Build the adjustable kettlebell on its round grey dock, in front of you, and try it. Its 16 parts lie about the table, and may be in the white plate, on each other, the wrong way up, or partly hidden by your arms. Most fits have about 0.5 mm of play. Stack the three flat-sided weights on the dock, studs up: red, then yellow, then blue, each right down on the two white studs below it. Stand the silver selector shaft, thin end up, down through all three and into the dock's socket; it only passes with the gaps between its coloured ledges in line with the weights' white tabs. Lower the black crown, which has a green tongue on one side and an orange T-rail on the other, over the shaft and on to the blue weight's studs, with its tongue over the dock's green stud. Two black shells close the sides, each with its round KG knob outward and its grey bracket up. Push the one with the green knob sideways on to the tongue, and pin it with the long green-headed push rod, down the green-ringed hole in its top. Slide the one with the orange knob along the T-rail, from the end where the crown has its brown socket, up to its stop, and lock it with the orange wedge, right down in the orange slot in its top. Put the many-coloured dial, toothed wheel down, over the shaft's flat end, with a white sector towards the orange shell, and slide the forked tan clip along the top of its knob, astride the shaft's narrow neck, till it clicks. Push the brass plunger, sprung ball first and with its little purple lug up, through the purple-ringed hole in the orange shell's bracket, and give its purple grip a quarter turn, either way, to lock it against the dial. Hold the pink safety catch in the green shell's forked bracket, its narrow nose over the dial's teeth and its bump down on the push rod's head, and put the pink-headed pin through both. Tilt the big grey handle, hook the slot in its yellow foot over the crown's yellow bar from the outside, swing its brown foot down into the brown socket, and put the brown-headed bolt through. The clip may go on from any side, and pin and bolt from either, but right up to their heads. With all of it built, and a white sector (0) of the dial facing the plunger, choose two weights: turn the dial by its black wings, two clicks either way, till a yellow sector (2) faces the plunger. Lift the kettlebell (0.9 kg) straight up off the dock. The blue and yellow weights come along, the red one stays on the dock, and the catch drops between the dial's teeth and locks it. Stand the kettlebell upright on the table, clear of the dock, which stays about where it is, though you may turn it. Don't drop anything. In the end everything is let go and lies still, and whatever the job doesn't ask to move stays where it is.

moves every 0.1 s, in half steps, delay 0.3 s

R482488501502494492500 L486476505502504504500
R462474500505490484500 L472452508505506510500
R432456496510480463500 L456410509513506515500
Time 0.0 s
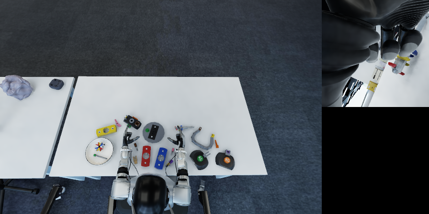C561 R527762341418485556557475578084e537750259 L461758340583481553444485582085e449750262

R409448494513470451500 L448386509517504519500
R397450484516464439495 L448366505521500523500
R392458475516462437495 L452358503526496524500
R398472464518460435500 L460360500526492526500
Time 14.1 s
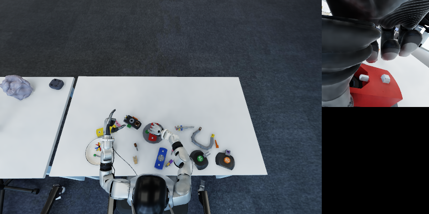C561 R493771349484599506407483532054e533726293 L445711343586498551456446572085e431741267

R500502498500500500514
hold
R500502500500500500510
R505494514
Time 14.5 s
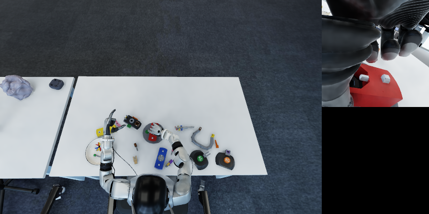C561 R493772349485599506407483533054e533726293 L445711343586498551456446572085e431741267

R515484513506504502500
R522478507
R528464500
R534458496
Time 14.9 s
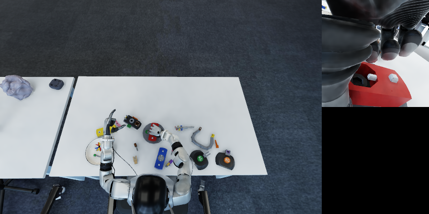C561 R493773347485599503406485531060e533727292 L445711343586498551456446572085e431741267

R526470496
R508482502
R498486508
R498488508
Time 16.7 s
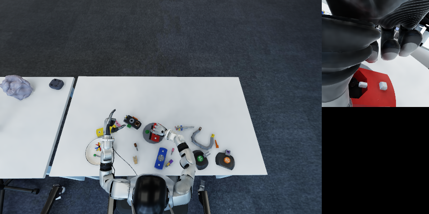C561 R499767347484599505407484532060e542727290 L445711343586498551456446572085e431741267

R503498520536508498505
R519502513538508496500
R512510503524504497500
R502514502514502497500
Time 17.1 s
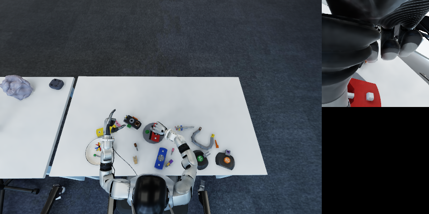C561 R499762349484597517408479533065e544728289 L445711343586498551456446572085e431741267

R498518502
R502526500
R502526498
R500526496
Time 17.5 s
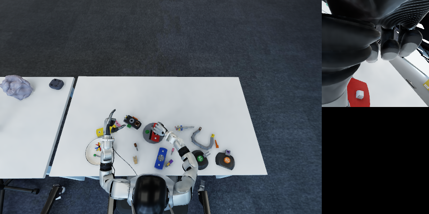C561 R500762350485594530409475533066e545731286 L445711343586498551456446572085e431741267

R502520496
R502516496
R502512496
R502510496
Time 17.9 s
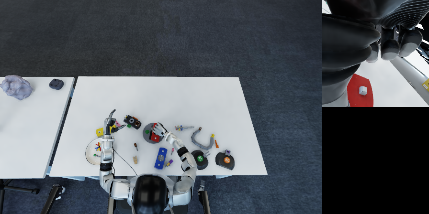C561 R500765351485594531409475533066e544731286 L445711343586498551456446572085e431741267

R502510496
R502510496
R502508496
R500504496
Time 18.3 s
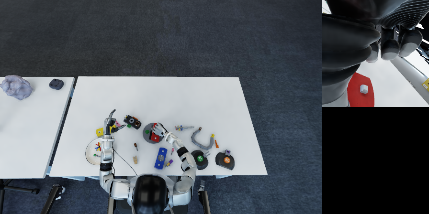C561 R500765351486594531409475533066e543732286 L445711343586498551456446572085e431741267

hold
hold
hold
hold
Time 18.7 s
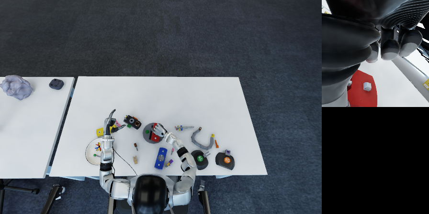C561 R500766350486594530409476533066e543732286 L445711343586498551456446572085e431741267

R500510502
R498518502
R498526504
R496526504
R496520500498500500489
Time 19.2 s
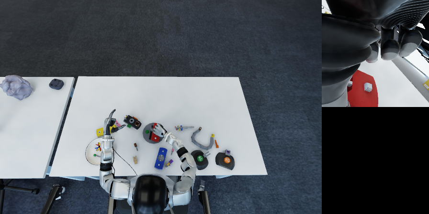C561 R500767350486594530409476533066e543732286 L445711343586498551456446572085e431741267

R496512498500500500489
R498504498500500500460
R498502500500498500460
R498502500500498500460
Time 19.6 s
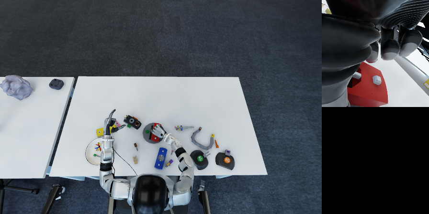C561 R499771350486595530409476533062e540733286 L445711343586498551456446572085e431741267

R498502500500500500460
R500502498500500498460
R500492498
R498480498
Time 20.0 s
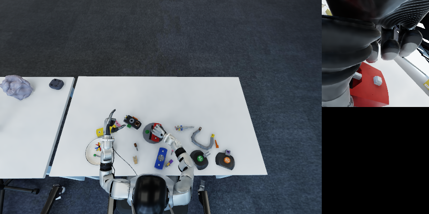C561 R499771350485594530409475533054e540733286 L445711343586498551456446572085e431741267

R498464498
R494450500
R494458502500500506490
R492472502502500506490
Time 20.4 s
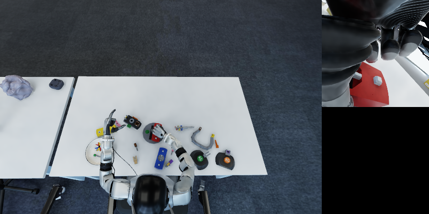C561 R499771350488595529408478533054e541733286 L445711343586498551456446572085e431741267

R494482504
R496486506
R500488506
R500488506
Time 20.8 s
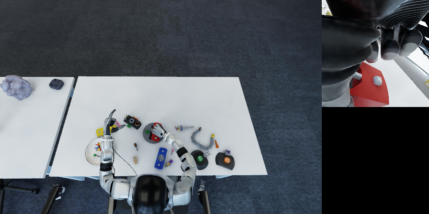C561 R499766349488595529408478533054e543732286 L445711343586498551456446572085e431741267

R498490506
R498492504
R498494502
R500498500
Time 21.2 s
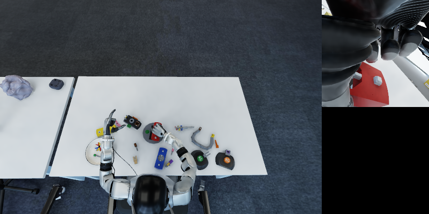C561 R499766350487595529408477533054e543732286 L445711343586498551456446572085e431741267

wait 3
R490500503497500488490
R480502505495500478490
R476506505492500470490
R480514499492498470490
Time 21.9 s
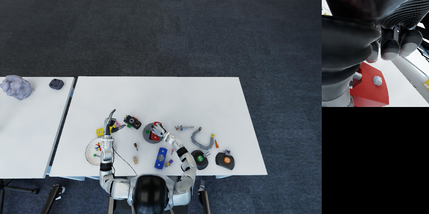C561 R499765350487594530409477533054e543731287 L445711343586498551456446572085e431741267

R490516501492500472490
R496514498495500480490
R500518498497500486490
R502520498500500492490
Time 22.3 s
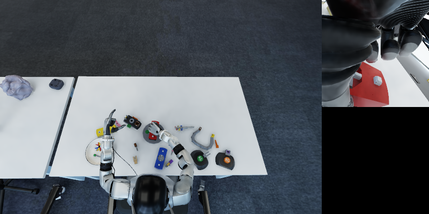C561 R494764351499596527406490533054e539729290 L445711343586498551456446572085e431741267

R500522500500500492490
R500518502
R502514500
R504508500
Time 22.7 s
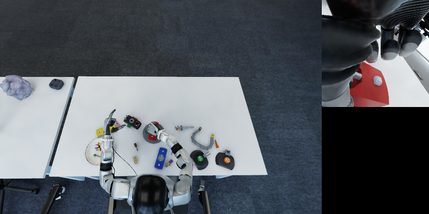C561 R493766351505597526406496533054e537728291 L445711343586498551456446572085e431741267

R502504500
R502504500
R502504498
R502504498
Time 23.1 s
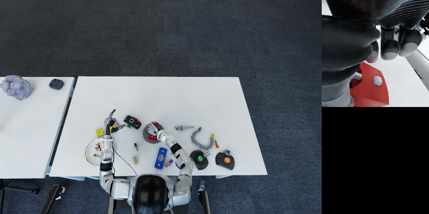C561 R493768351506597525406497534054e536729291 L445711343586498551456446572085e431741267

hold
hold
hold
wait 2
R500508500
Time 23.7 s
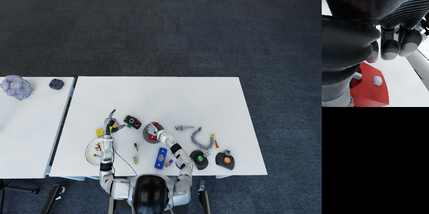C561 R493768351507596526406498533054e536729291 L445711343586498551456446572085e431741267

R502512498
R504512500
R502508500
R502506500
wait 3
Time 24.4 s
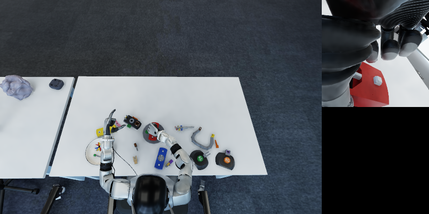C561 R494769351508596526406499533054e535729290 L445711343586498551456446572085e431741267

R498504498500500502490
R500506500
R500508500
R500508500502502502490
R500508500
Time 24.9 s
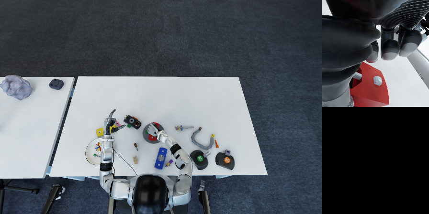C561 R493770351507596526406498533054e535729290 L445711343586498551456446572085e431741267

R500506500
R500508500
R500512498
R500510500
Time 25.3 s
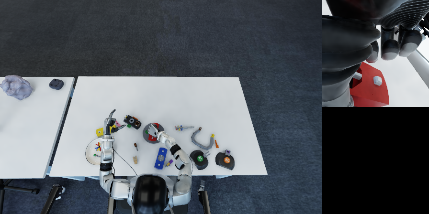C561 R493771351506596527406497534054e535730290 L445711343586498551456446572085e431741267

R500506500
R502504500
R502504498
R502504498
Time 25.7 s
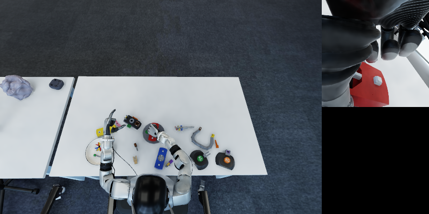C561 R493772351506596527406496534054e534730290 L445711343586498551456446572085e431741267

hold
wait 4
R500502500498500500514
R500502498
hold
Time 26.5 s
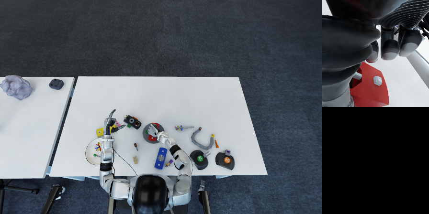C561 R493772351506596527406496534054e534730290 L445711343586498551456446572085e431741267

R496498500500498502493
R498496502502500500491
R500496502
R500494502
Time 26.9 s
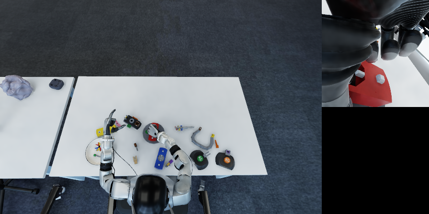C561 R493773351507596526406497534060e534731290 L445711343586498551456446572085e431741267

hold
hold
R502498502500500500510
R502498504500500500510
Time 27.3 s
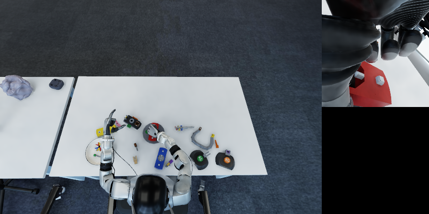C561 R493773351507596527406497534056e534731290 L445711343586498551456446572085e431741267

R502488504
R502478502
R500460500
R496448498
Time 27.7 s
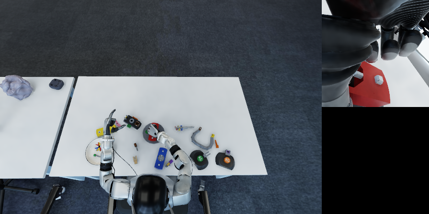C561 R494773351507596527406497534059e534730290 L445711343586498551456446572085e431741267

R494460498
R492480496
R496492500
R498494502
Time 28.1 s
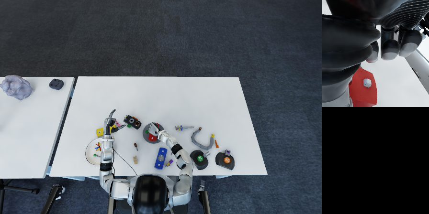C561 R495767351508596527406498534059e537729290 L445711343586498551456446572085e431741267

R500496500
hold
hold
hold
hold
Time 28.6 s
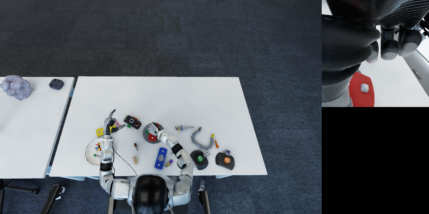C561 R494765351507596527406498534059e538728290 L445711343586498551456446572085e431741267

hold
R516486497503502514500 L500516508493500508500
R534474494506504526500 L503530518483498519500
R559448486505506550500 L502560530470494536495
R571428482506508566500 L500578538461492546495
R583412479501508578500 L490598537455488555495
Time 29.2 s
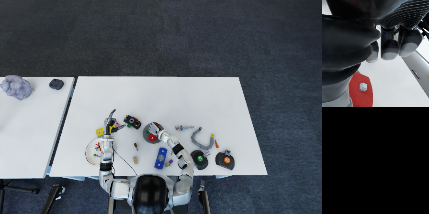C561 R496764351504596527407494535059e541729289 L445712343586501551457446573085e431740267

R581406477499508582500 L482606535451486557500
R585406477495508582500 L468612528452484559500
R587408477493510583500 L455610523452484559500
R587412477489512583500 L441610514452482559493
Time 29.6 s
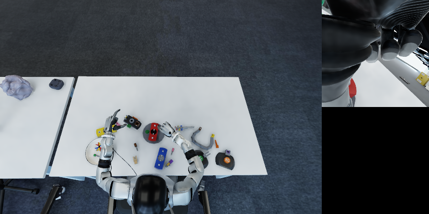C561 R512754348471592528418461542059e554730280 L445724349579536550469453583080e427736270

R589416477487516583500 L430606510452482559493
R585420475487518581500 L418600501450480559500
R583422475487520581500 L406596496450480559500
R577426477485522579500 L395586486449482557500
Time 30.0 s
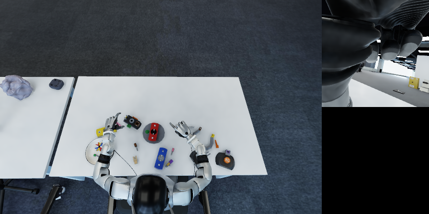C561 R528739344435570528448432551059e562728272 L439742353556573539476469592074e425731275

R573426477485524579500 L389576481449484555500
R565428480487526577500 L400560476453488549500
R559432480487528575500 L412550475459488543500
R547440485488528569500 L441548480474492526500
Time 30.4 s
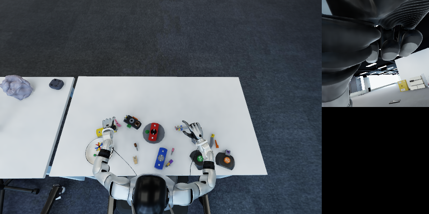C561 R542728340413537533491423563059e566729264 L425757353524595518474489596072e426727280

R539448486488526563500 L463552486487496513500
R531458490491524551500 L480534493496500504500
R525468490492520541500 L488510499
R516484495495512522500 L492498502
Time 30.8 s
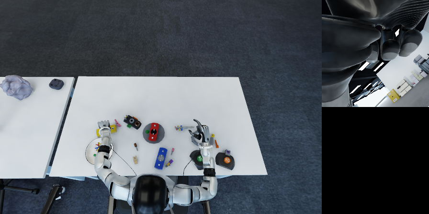C561 R552717337411500547535434566060e567731256 L413767350503600498471503596072e428724285

R510496497497506510500 L496496502
R508504500 L494496502
R506504498 L496496502
R506504498 L496496502
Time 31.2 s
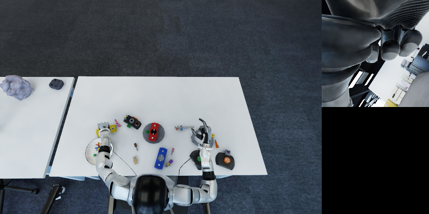C561 R555712336418483555554446564060e567732253 L412770349503600496471504596072e429725285

R506504498 L496498500
R506504500
R504502500
hold
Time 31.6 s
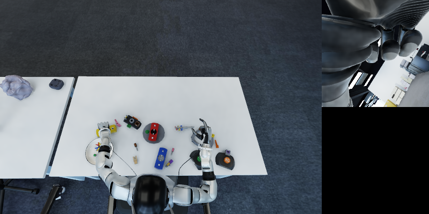C561 R555712336419482555555447564060e567732253 L411770349502600497471504596072e429725286

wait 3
L500508500
L500516502
L502524502
L504528500498500502500
L504520500498500502486
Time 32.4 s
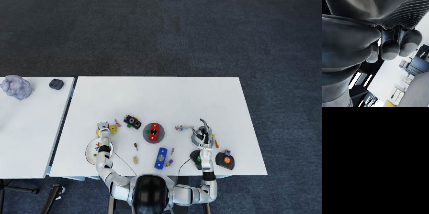C561 R556712336419483556555447564060e567732253 L411770350502600497470503595072e430725286

L504512504500500500486
L504506504500500500460
L506506502500502500460
L506504500498502500460
